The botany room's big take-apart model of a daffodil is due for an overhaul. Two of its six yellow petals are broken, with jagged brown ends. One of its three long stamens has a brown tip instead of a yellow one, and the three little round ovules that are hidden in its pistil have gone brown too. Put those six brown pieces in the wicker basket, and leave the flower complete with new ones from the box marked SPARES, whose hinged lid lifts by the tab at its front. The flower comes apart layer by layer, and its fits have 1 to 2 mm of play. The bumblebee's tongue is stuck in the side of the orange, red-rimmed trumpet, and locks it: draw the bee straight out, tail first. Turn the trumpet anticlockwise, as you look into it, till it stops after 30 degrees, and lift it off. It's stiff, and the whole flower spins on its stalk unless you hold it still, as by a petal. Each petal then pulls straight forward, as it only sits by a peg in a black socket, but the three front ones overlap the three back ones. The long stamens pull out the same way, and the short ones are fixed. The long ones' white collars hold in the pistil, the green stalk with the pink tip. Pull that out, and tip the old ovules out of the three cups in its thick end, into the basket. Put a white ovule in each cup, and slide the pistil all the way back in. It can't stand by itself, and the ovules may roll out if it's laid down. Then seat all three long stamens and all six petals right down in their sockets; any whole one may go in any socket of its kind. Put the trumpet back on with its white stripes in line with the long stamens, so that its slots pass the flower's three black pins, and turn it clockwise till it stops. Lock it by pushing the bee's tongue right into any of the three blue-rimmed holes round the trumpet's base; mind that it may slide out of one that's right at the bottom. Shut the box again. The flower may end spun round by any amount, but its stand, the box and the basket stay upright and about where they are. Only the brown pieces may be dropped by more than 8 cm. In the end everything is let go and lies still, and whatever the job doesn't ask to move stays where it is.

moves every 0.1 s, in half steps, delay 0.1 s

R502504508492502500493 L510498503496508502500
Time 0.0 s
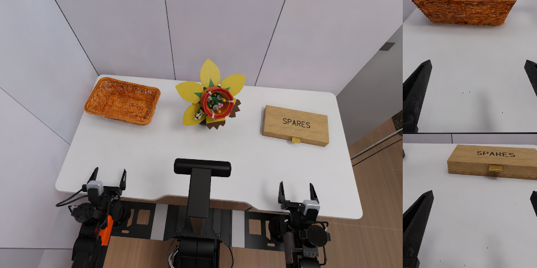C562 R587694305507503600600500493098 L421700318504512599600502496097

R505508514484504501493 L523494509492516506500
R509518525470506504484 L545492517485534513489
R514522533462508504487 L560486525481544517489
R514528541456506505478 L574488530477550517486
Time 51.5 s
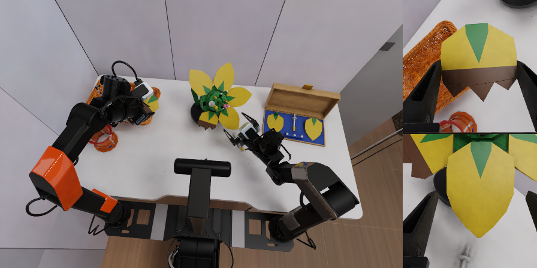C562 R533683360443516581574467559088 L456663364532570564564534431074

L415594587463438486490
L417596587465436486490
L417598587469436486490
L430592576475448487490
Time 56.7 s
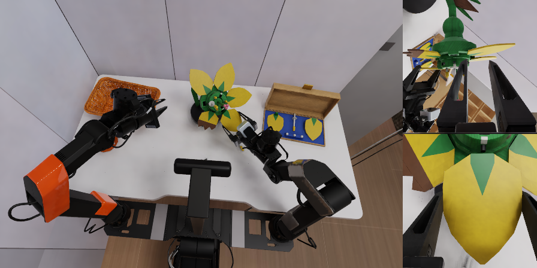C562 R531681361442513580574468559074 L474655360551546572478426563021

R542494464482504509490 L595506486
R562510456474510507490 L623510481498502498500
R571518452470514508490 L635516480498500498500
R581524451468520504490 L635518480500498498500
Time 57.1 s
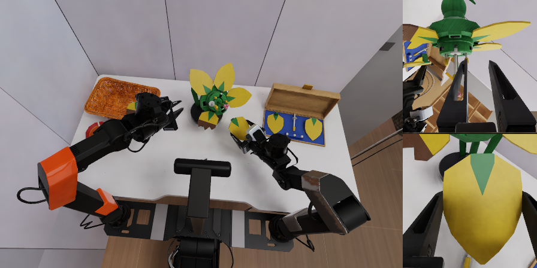C562 R540686354446526580578481559074 L490653358550545574473426562021

R588528455468526498490 L627518483502496498500
R586546471468538494490 L595520488502496498500
R586562489467546490490 L568520492
R575578510466546496490 L536516498
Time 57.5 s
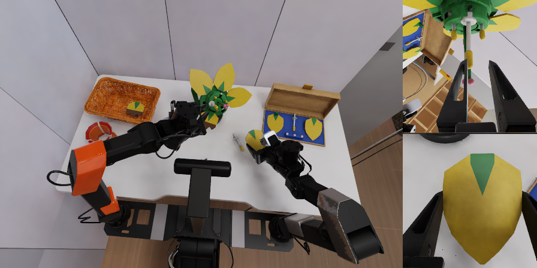C562 R558696347465548580590492544074 L510654355548542577469426560021

R566594524462546502490 L516508501
R545590523470534504490 L504506502
R527584516478522501490 L502504502
R511562509488510501490
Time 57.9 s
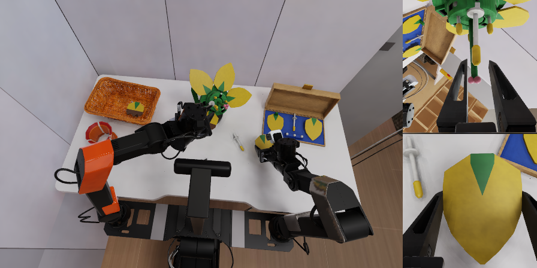C562 R569710349485564576598499520074 L513655355549542577469426560021

R502548506
R500526504
R498510504
R498498506
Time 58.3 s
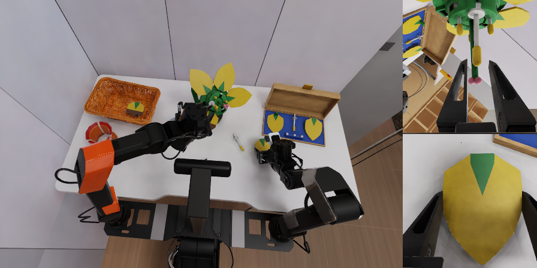C562 R571720350489568573599500516074 L513655355549542577469426560021

R496496504
R498496504
R496496504
R498498504
R498498504
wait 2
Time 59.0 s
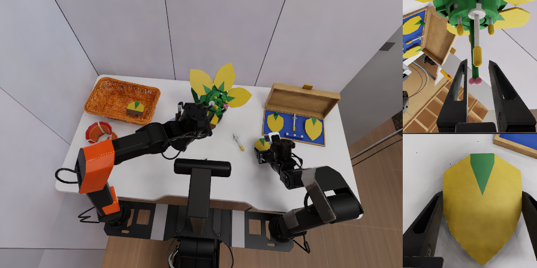C562 R571720350489568573599500516074 L513655355548542577469426560021

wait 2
R500500500502500500516 L505506510
R500500500502500500516 L509512522
R500486494500500500511 L514516527
R499470490 L514518531
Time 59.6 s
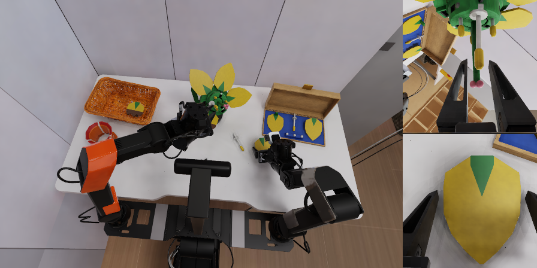C562 R571720350489567573599500516088 L514656356549542577469426560021

R510452497496504504500 L511510519
R516444503494510506500 L505506510
R533460516486518507487 L500500504500498500479
R542478526478520507487 L498498502500498500479
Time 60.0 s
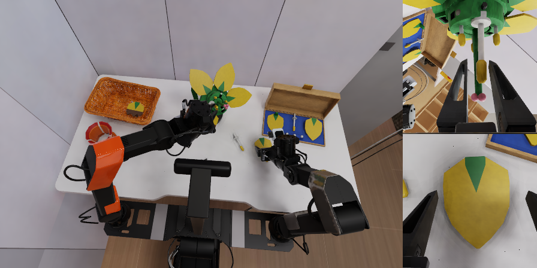C562 R573713350490572569599503511085 L516658359548542577469426560016

R548490531472522504477 L504494494500502500491
R548498531468520502483 L505488488500502500491
R548502533468516500475 L509476479500500500491
R550504533468514496482 L512466469
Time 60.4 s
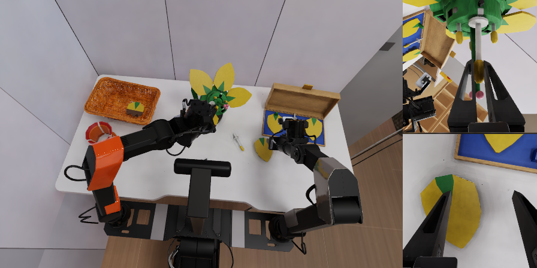C562 R580710354496582557600507498061 L516658359548542577469426560010

R548506531468512496478 L510468471
R548506531470512496486 L511476477
R550506531472512496487 L505490488
R548508531472510498493 L504498494
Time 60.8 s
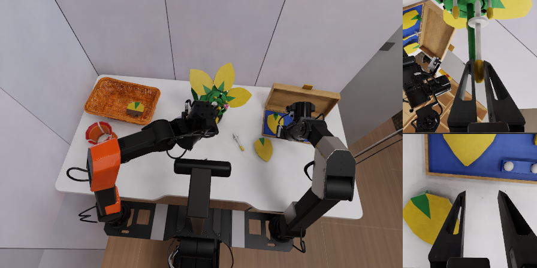C562 R591709360502593538599503486030 L518652354548542577469426560010

R540508526476508499495
R531512522482506499500
R519512511490504499500
R508508506
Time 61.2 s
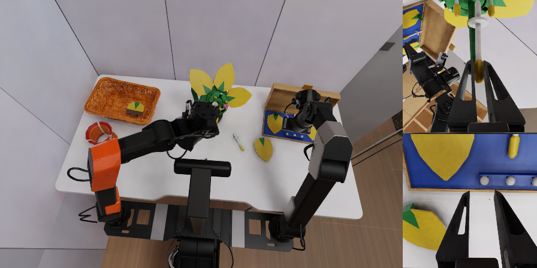C562 R597709365504597525598501481024 L518652354548542577469426560010

R504504500
hold
hold
hold
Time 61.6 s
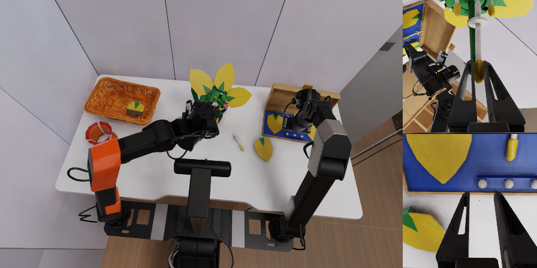C562 R598709365505597524598500480024 L518652354548542577469426560010

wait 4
R498510500 L494506494504508508491
R498520502 L485512487509516518491
R498532502 L468522474514528533491
R498536502498498498500 L454522465521538543491
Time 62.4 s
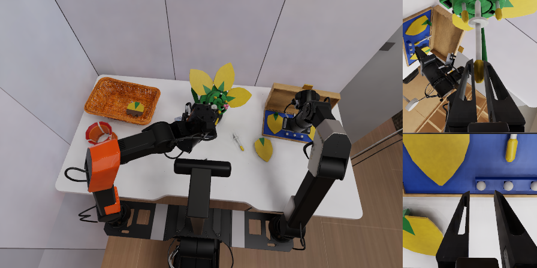C562 R598711365505597524598500480024 L517655352549545575483421559010

R498532500 L444524459527544547491
R498528502 L437526456529548548491
R498516502 L433528450535554548491
R496506500 L431528448539560548491
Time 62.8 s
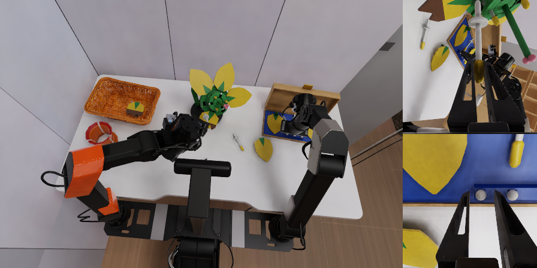C562 R598717365506597523598499480024 L509664343555552565534414539010

R496500502502500500484 L425530450541560546491
R498500502502500500484 L425528454544562542491
R496482500502498502492 L421538456540558540491
R498466500 L416544461534554540491
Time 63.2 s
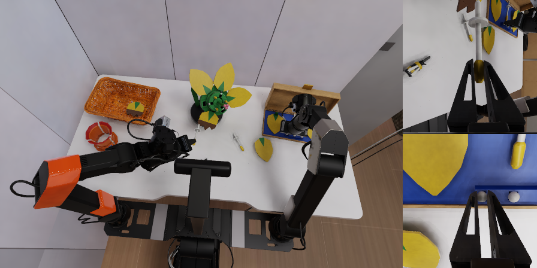C562 R598717365506597523598499480010 L497673333563556553571431489010

R498456502 L419554479514530535491
R498454504 L420562495498502532491
R498470502 L431578526504496536491
R498486502 L441592551516500537491
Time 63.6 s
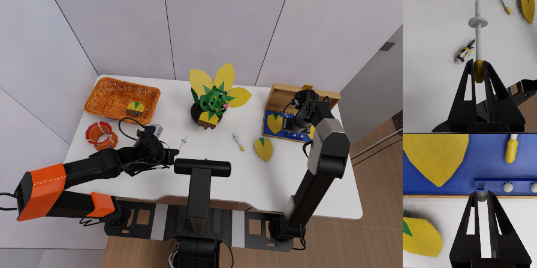C562 R598712365506597522598499481010 L484683329559566546581450469010

R498496500 L454590569522502531491
R498496500 L462586570523506525491
L470576568523510521491
L472572564521512521491
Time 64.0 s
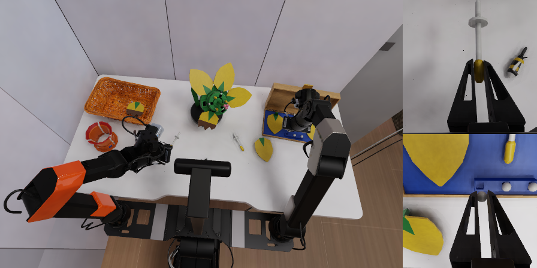C562 R598710366506597523598499480010 L475700342547568557587477456010

L477568561521512519491
L477566559521512517491
L480568543513510515491
L484570529505504512491
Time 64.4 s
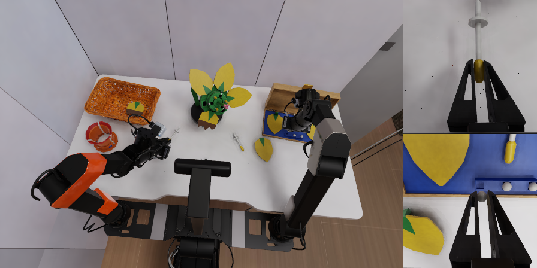C562 R598710366505597523598499481010 L472710353546562563583495445010

L491562513500502506491
L492554502
L494534498
L496518498
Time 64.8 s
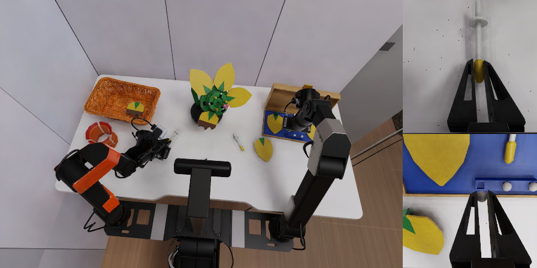C562 R598710366505597523598499481010 L471719356545562564582499443010

L496506500
hold
hold
hold
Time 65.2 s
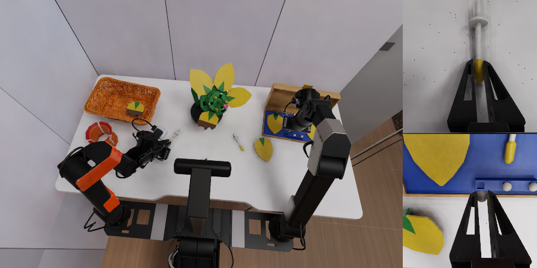C562 R598710366505597523598499481010 L470720356544563564582499443010

hold
hold
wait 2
L500500500500500500514
L500500502500500500512
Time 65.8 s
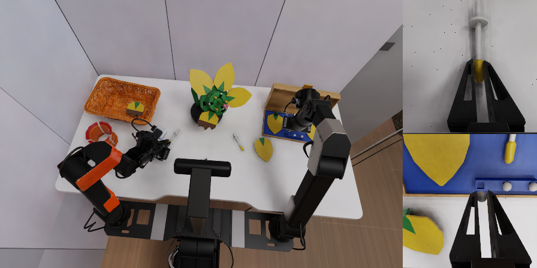C562 R598710366505597523598499481010 L470720356544563564582499443010

L500500500500500500509
L500500500
hold
hold
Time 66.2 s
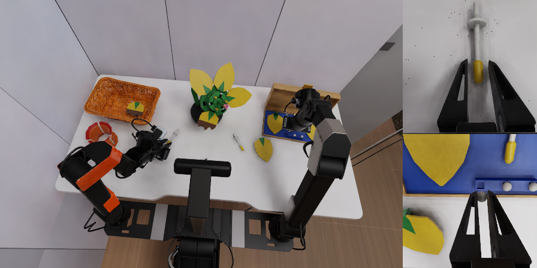C562 R598710366505597523598499481010 L470720356544563564582499443021

L500484496
L498468492
L506442494506490492500
L514422499509480483500
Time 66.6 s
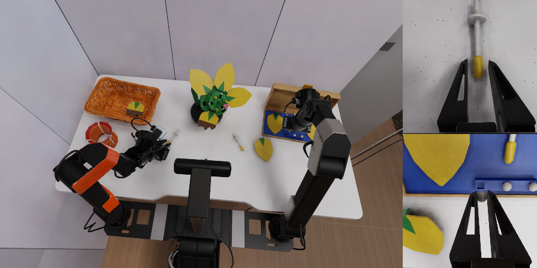C562 R598710366505597523598499481010 L469720355543565562582499443021

L536416502514468467500
L551414509519454453500
L562420506521454447500
L566428502521458447500
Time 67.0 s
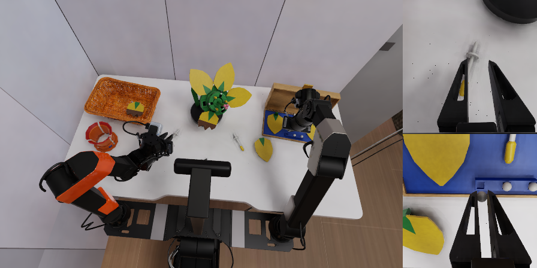C562 R598710366505597523598499481010 L474703357534547581594480472021

L566434500521462447500
L568436500521464445500
L570432500523468441500
L576430498524472436500
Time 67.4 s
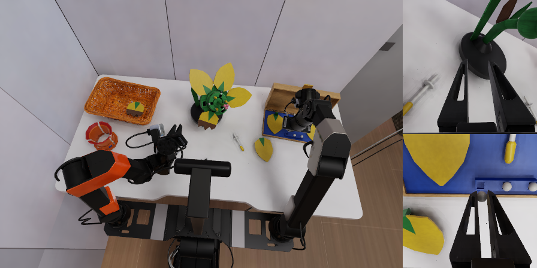C562 R598710366505597523598499481010 L483687359519520596583445495021

L578434494520482429500
L582440491516492423500
L576448492509502417500
L574458490507510413500
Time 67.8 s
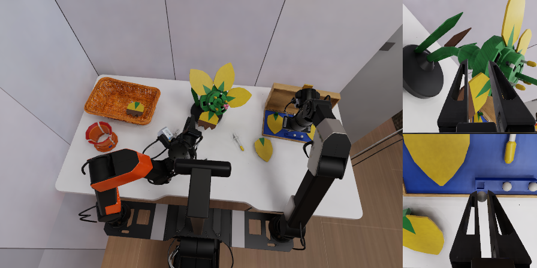C562 R598710366505597523598499481010 L496671359511499599543410494021

L565464488501512412500
L561470486497512412500
L557470487495510412500
L555472487491508410500
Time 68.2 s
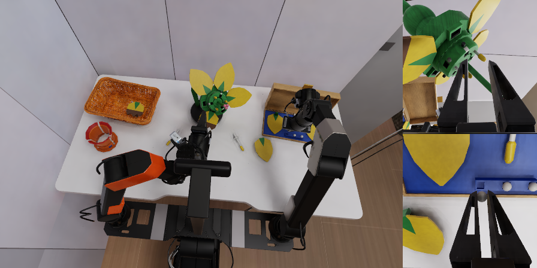C562 R598710366505597523598499481010 L507664357514490599486401492021

L553478489491506414500
L549480489491504418500
L545488489492500422500
L543490489492500430500
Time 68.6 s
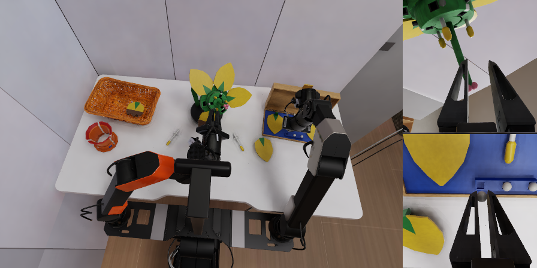C562 R598710366505597523598499481010 L516657356508487599422437498021

L538496492495500448500
L528500492496500462500
L516504495497500480500
L510504495
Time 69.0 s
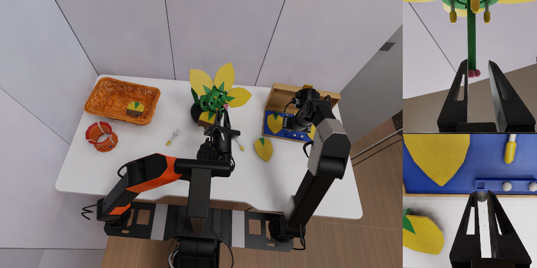C562 R598710366505597523598499481010 L521655355503488599405467499021

L506502496
L504500496
L504500496
L502500496
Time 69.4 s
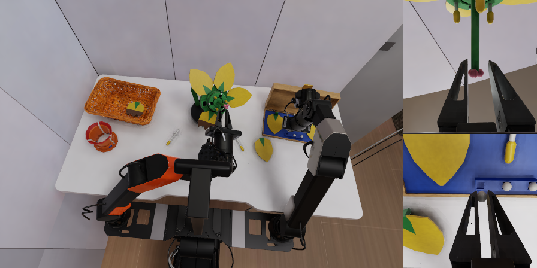C562 R598710366505597523598499481010 L522655355503489599405469499021

hold
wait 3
L501500516
L500498530502500502500
L498496538
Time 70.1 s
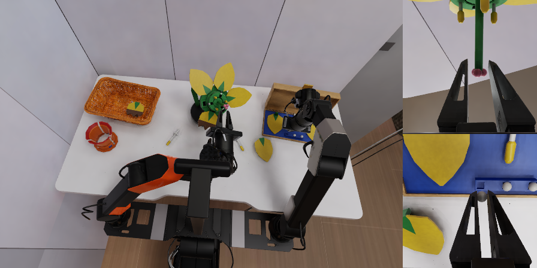C562 R598710366505597523598499481010 L523656354504489599405469501021

L496498542504496502500
L498500526
L499504514
L500502506500500500479
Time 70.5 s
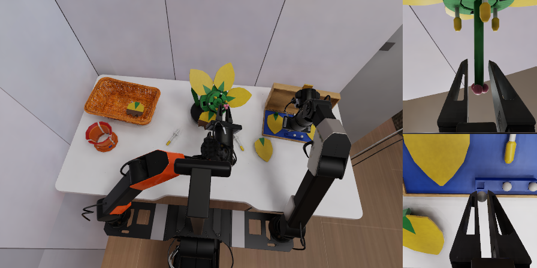C562 R598710366505597523598499481010 L523655360503488599405468499021

L498498504500500500479
L496498504502500500491
L498498504502500500491
L498498504500500500492
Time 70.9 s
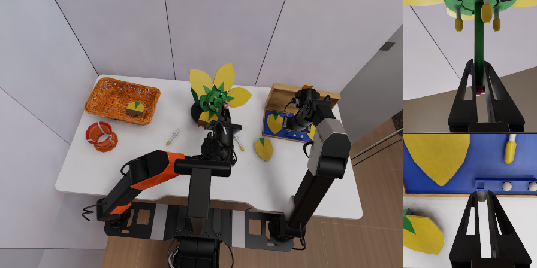C562 R598710366505597523598499481010 L523655360504487599405468499009

L500490496
L501482488498500498492
L507472478
L508458467498502496492
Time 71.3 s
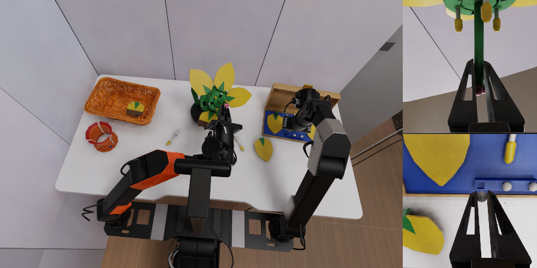C562 R598710366505597523598499481010 L523655361503488599406467499009

L514452457
L513450455
L515452453
L515454453
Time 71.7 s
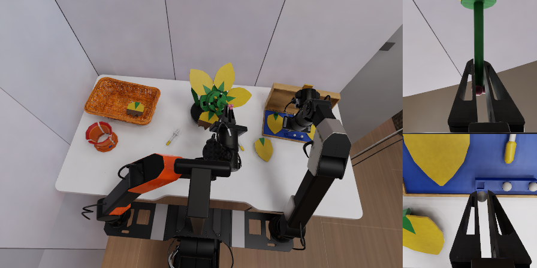C562 R598710366505597523598499481010 L525647354503489599406467500009

L514462461
L514470467
L511488481
L507498490
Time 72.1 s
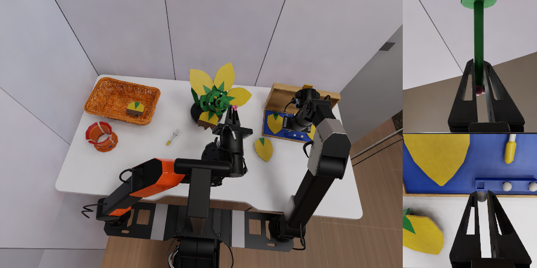C562 R598710366505597523598499481010 L526639348503489599405468499009

L504502494
L502500494
L502500494
L502500494
